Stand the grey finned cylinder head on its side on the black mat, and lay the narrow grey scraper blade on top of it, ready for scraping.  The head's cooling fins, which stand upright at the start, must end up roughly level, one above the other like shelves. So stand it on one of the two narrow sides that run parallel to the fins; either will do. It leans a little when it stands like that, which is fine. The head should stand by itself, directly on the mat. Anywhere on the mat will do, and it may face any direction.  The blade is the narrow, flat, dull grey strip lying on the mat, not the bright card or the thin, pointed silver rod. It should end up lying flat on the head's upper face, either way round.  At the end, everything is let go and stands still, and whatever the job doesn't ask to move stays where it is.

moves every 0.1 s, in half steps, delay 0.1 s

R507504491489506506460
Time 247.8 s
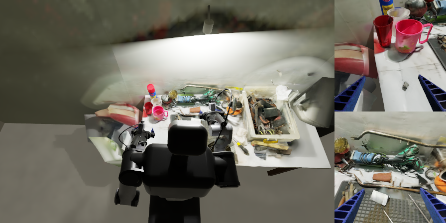C562 R573776403493556582599497511104e578773298 L459807383513556582598503483103e444766260

R513510480479514509460
R515510481475518510473e532486546
R516514483474518512492e544482548
R522520484473518510500
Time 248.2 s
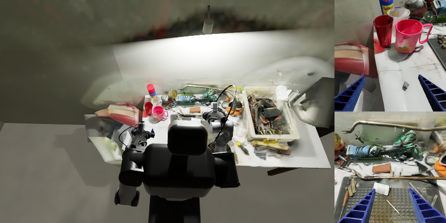C562 R576779399496568573600505500064e582772304 L459807383513556582598503483103e444766260

R521524482471520511500
R521526478471522511500e594458529
R522526476473522508500e637438518
R533534466470522503500
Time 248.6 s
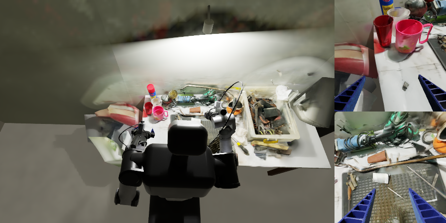C562 R579784395499582558598513482063e593766312 L459807383513556582598503483103e444766260

R526534463471522507500
R525532455473524506500
R526532449475526506500e558454497
R525532443475526506500
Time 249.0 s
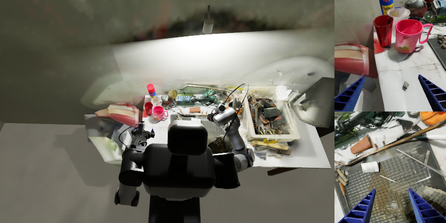C562 R585790386503592540592513462063e610755313 L459807383513556582598503483103e444766260

R527532439475526506500
R514520461484516503500e533470491
R516520461486516502500e528476485
R517524445483522505500
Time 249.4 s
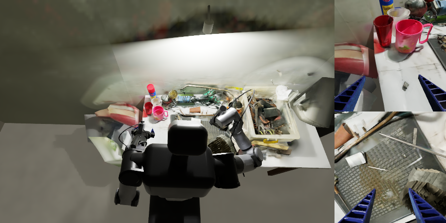C562 R588795376505597525584510447063e618749311 L459807383513556582598503483103e444766260

R515520455487518504500
R513520457487520504500e521482480
R514526449485526505500e528476475
R518522461488518502500
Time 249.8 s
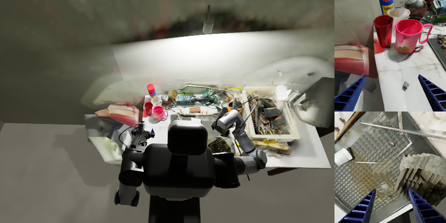C562 R591800366504599514574507433063e621746307 L459807383513556582598503483103e444766260

R511520468490516504500
R510522472490520504500e517480483
R508522472490520504500e522472486
R511516478494514501500
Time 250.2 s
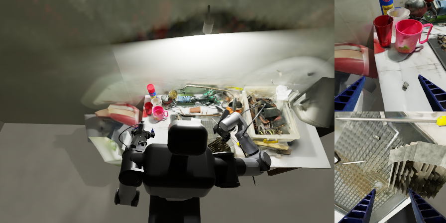C562 R593804360503600507564503423063e624744303 L459807383513556582598503483103e444766260

R506516485494512503500
R505516491494512503500e514478498
R501514494496512503500e518470501
R505512495498510500500
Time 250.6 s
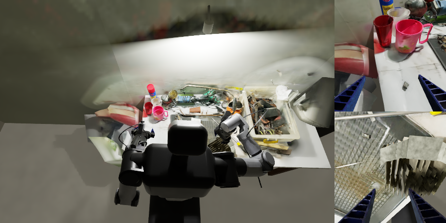C562 R594807357501600503556501417063e626740302 L459807383513556582598503483103e444766260

R501512494498508502500
R503514493496510503500e510482500
R501512496496510503500e511476504
R506508497498506498500
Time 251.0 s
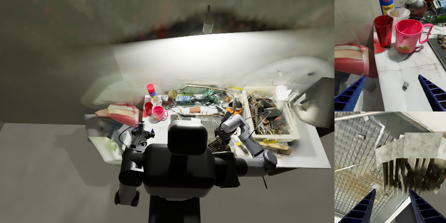C562 R595810356500600501551501414063e628737301 L459807383513556582598503483103e444766260

R502504498
hold
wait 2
R502504502
R504508501
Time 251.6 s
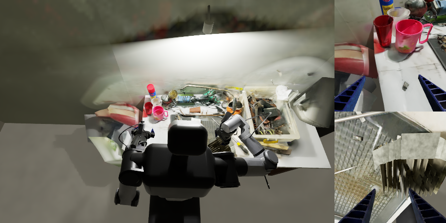C562 R595810356500600500549500413063e629736302 L459807383513556582598503483103e444766260

R504510501
R504512499
R504514499e506488501
R504514497e506486501
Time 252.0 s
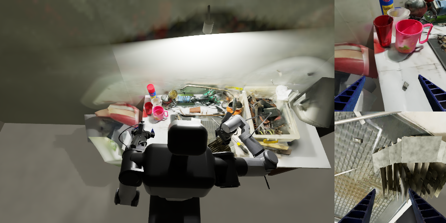C562 R596812356500600500549500413063e629736302 L459807383513556582598503483103e444766260

R506510499
R502512500
R502512502
R500512500
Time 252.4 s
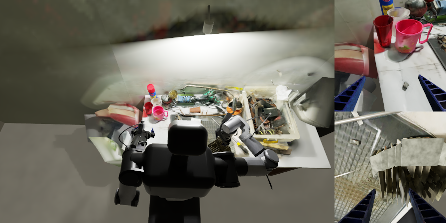C562 R597814356501600500549500413063e629735302 L459807383513556582598503483103e444766260

R500512500
R500512500500500502500
R500514498
R500514498
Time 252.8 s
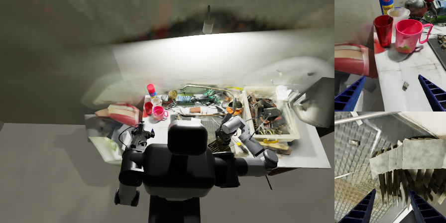C562 R597817356500600501549501413063e629736302 L459807383513556582598503483103e444766260

R498512498
R498512498
R498512498
R500512498
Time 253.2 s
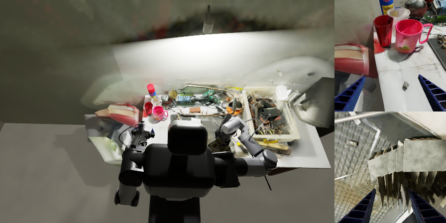C562 R597819356500600501549501413063e628737301 L459807383513556582598503483103e444766260

R500510498
R500510498
R498510498
R499510496
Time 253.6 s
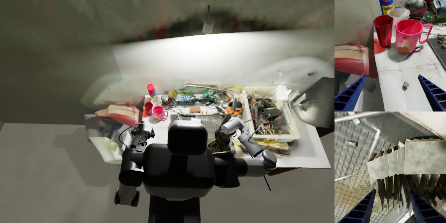C562 R597820357500600501549501413063e628738301 L459807383513556582598503483103e444766260

R499510496
R499510496
R501510494
R500500500
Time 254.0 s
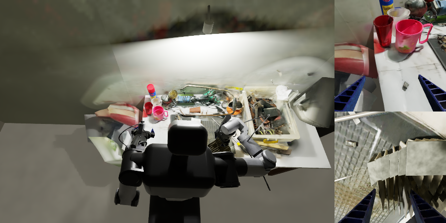C562 R597821357500600501549501413062e628738301 L459807383513556582598503483103e444766260

hold
hold
hold
R499500496500500500460
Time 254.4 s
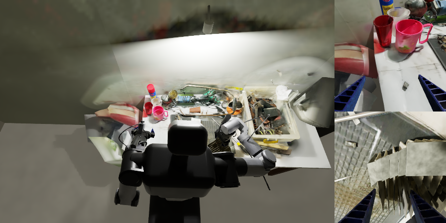C562 R597821357500600501549501413062e628738302 L459807383513556582598503483103e444766260

R501500494502500500460
R498500500502500502460
R498500500500500502460
R498500500500500502460
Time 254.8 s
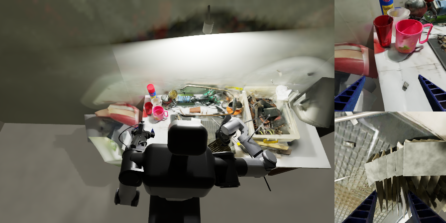C562 R598821356500600501549500413054e628738301 L459807383513556582598503483103e444766260

hold
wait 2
R498470498511498506490
R499440496522498511490
R504434497532498513490
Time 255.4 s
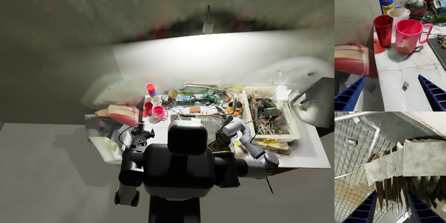C562 R597818355496600506549507413054e630735296 L459807383513556582598503483103e444766260

R506444501536498512490
R499454494535496515490
R497458496535496515490
R498462500537498514490e473498395
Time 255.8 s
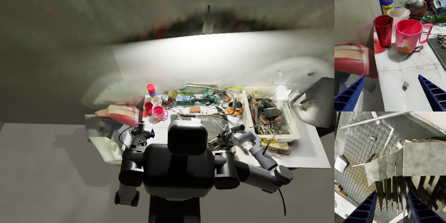C562 R596808354485594530549533419054e633725277 L459807383513556582598503483103e444766260

R496464503537498516490e461510397
R495466505537500516490
R497466505537500516490
R494470503537500516490
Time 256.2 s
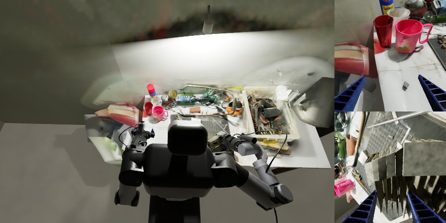C562 R595802354472581552545559433054e625726257 L459807383513556582598503483103e444766260

R499476504537502516490
R501478506535502517490
R501480506535500517490
R501484504537500516490
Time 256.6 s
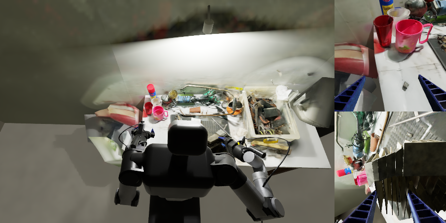C562 R593798353462561570537579452054e613732245 L459807383513556582598503483103e444766260

R499486504537500518490
R500490502535500519490
R500492502535500519490
R502500500538500520490
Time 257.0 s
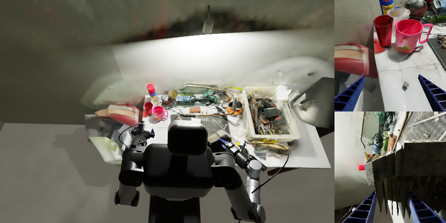C562 R592797352456536582528593474054e599745243 L459807383513556582598503483103e444766260

R504504497538498520490
R506510499529500516490
R504510501522500513490
R502506502518498511490
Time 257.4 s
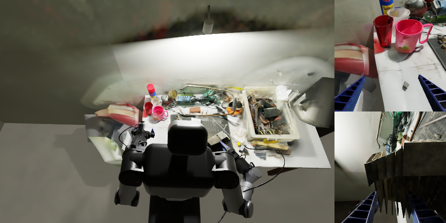C562 R593801350453513587518598495054e592756250 L459807383513556582598503483103e444766260

R500500502516498510490
R503496504515498506490
R501496504509498505490
R499500506
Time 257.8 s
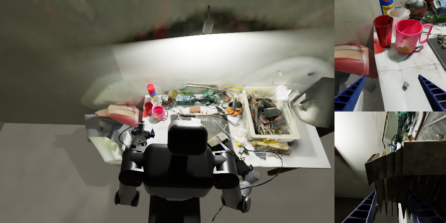C562 R594803350452504587513599503054e593760256 L459807383513556582598503483103e444766260

R497502505
R495504505
R495508505
R497508505
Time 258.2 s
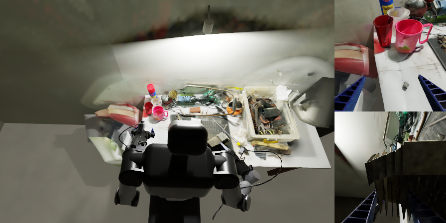C562 R594804350451502587512599505054e593761257 L459807383513556582598503483103e444766260

R495506507
R495506507
R495506507
R495506507
R495506507
R495506507
R495506507
R496504503
R498502500502500500490
R498502500502500500514
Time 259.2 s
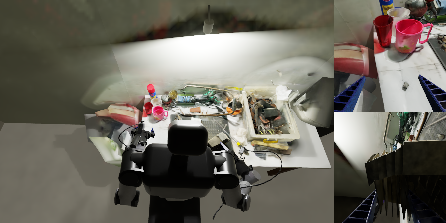C562 R594804349451501587512599506054e593761258 L459807383513556582598503483103e444766260

R498504502500500500509
R498504502500500500507
R496508503
R496508503
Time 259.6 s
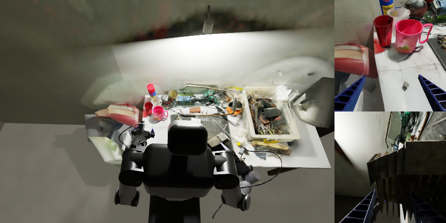C562 R594803349451500587512599507059e593761258 L459807383513556582598503483103e444766260

R498508502
R500508500
R502510498
R506510489
R511510480
R523508464
R527502451
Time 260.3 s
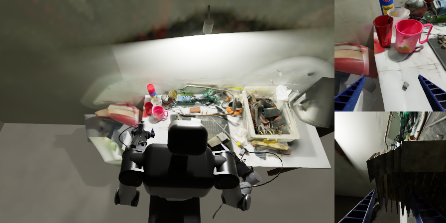C562 R596804346451500587511599507062e594761257 L459807383513556582598503483103e444766260

R530502463488500488500
R531504479476500478500
R539494492475496472466
R547494501475496472466
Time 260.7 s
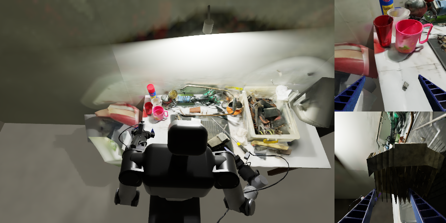C562 R602805340453515587522598495055e597755252 L459807383513556582598503483103e444766260

R555496511475496472480
R554498518473496474500
R553500530473496474500
R551502538475496472500
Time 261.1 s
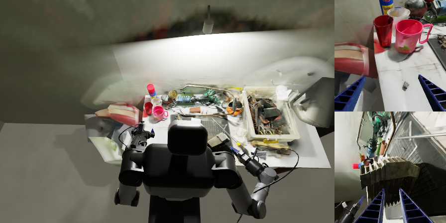C562 R614805343457541580540589476029e605746249 L459807383513556582598503483103e444766260

R542504548475496472500
R533508553473496474500
R520512564476494476500
R513514567476494476500
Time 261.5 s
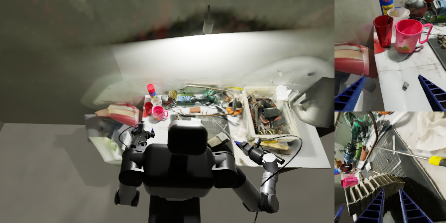C562 R624807353467564570556572460029e617738254 L459807383513556582598503483103e444766260

R503508544485494484500
R497510545488494486500
R499522555479498481500
R495512556485494484500
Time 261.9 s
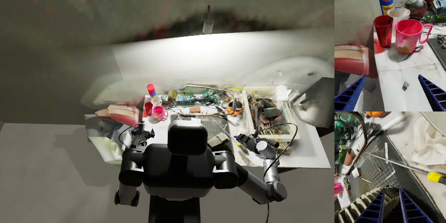C562 R626811364476577559565558451029e626733266 L459807383513556582598503483103e444766260

R488516551485494484500e520500572
R491526556479496481500
R487516557483494484500
R488522553483496483500
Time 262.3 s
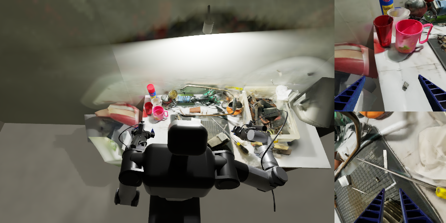C562 R624815376484586548573543447029e631732283 L459807383513556582598503483103e444766260

R487530555479496481500
R484520551483496484500
R486520541485498484500
R489522532485498484500
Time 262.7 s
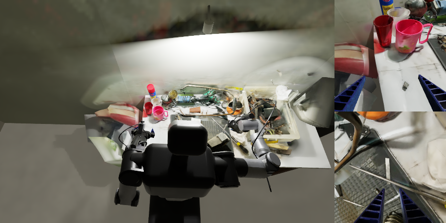C562 R622820386495593536578526444029e629735300 L459807383513556582598503483103e444766260

R487518531488496488500
R492516524488498490500
R496510513493500495500
R497510509493500493500
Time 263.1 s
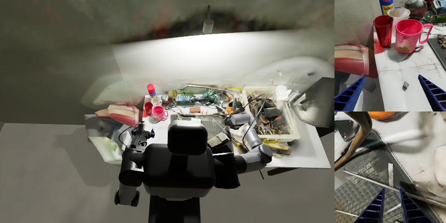C562 R620824391502596528581515443029e625738312 L459807383513556582598503483103e444766260

R501512506491498491500
R495510509491498493500
R503510504492498491500
R499510504492498491500
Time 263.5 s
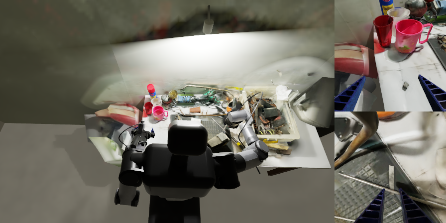C562 R620826392506597523582508444029e622740317 L459807383513556582598503483103e444766260

R499510504491500493500
R499508506493500493500
R501504504495500495500
hold
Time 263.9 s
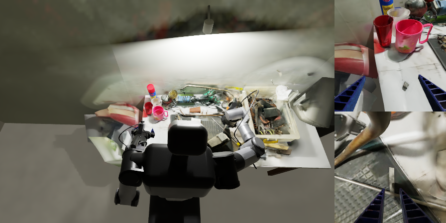C562 R619828393511598518583501444029e618740322 L459807383513556582598503483103e444766260

hold
hold
hold
hold
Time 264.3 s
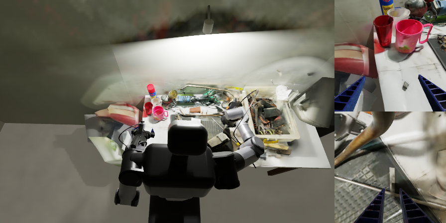C562 R619828393511598518583500444029e618741322 L459807383513556582598503483103e444766260

hold
R502506500506500497495
R502510500511500492495
R501510496511500492500
R499508496509500492500
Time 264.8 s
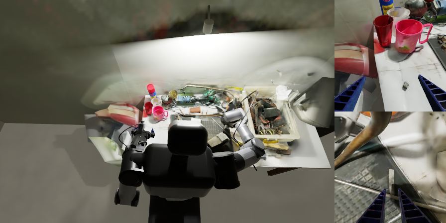C562 R620829394515596522582500443025e619742320 L459807383513556582598503483103e444766260

R502510498509502492500
R500510498509500494500
R498510498509500494500
R498510498509500494500
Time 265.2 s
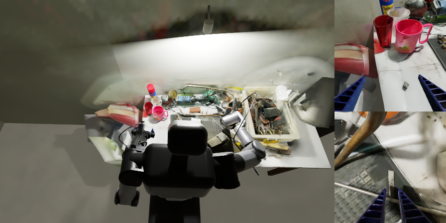C562 R620831394520594529582500442024e620743316 L459807383513556582598503483103e444766260

R496510499507500495500
R495512497
R496512499
R500508498
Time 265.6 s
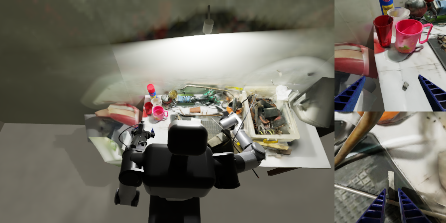C562 R620833394523592532582500442024e619745314 L459807383513556582598503483103e444766260

R502508498
R500508498
R500508498
R502508498
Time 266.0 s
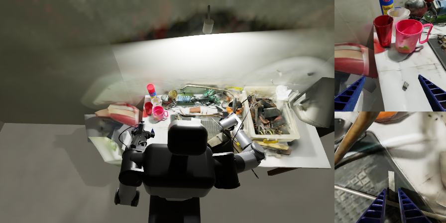C562 R620834394523592532582500442024e619745314 L459807383513556582598503483103e444766260

R502508498
R500506498
R500506498
R500506500
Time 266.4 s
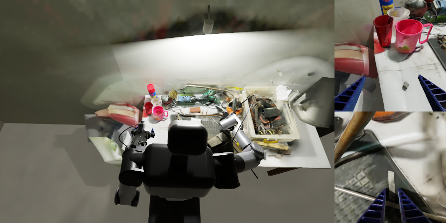C562 R620835394523592532582500442024e618746314 L459807383513556582598503483103e444766260

R500508500
R500500500
hold
R500498500
R500496498
hold
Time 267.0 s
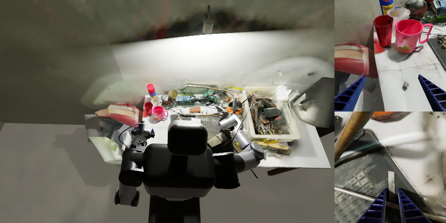C562 R620836394523592532582500442024e618746314 L459807383513556582598503483103e444766260

R502498498500500500476
R502500500500500500476
R502500500500500500490
R502498500500500500491
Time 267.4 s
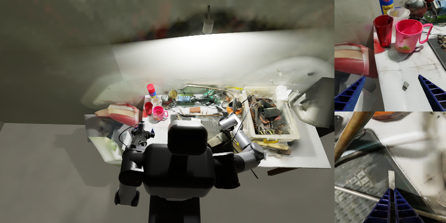C562 R619835393523592532582500442010e618746314 L459807383513556582598503483103e444766260

R502498500500500500491
R500500500500500500491
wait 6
R503498506502500498491
R508496511506500497491
R511496516508500497491
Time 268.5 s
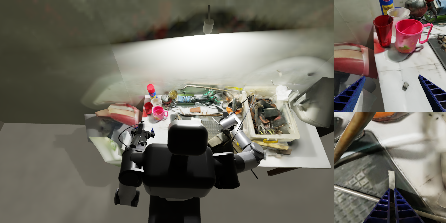C562 R620835394524591533582499442010e618746314 L459807383513556582598503483103e444766260

R513498518505500495491
R515496518505502495491
R511494520506500497491
R506474509502506498491
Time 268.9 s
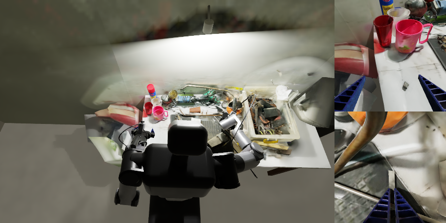C562 R623834397527589537582499442010e618746315 L459807383513556582598503483103e444766260

R500452500497514496491
R493436493497516494491
R490432485495516495491
R484430474495516495491
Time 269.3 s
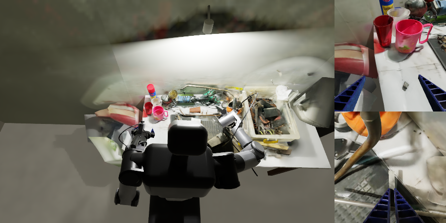C562 R622825395533589531575495434010e619744316 L459807383513556582598503483103e444766260

R478426467497518496491
R473424458497516496491
R472422454499516494491
R470422450499516496491
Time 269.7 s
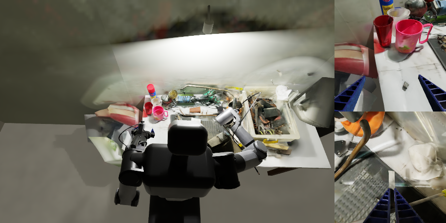C562 R618810386540589523565490425010e621741316 L459807383513556582598503483103e444766260

R467424447500514498491
R465424447504512497491
R462426443504512497491e538404520
R459434438505508495491e537386526
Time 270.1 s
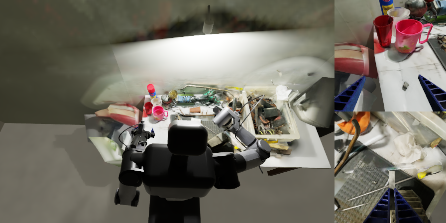C562 R611795374543588517555490417010e624735317 L459807383513556582598503483103e444766260

R457442436507506495491
R462474452506502499491
R479498473506500499491e503472506
R487508480504500499491e503476506
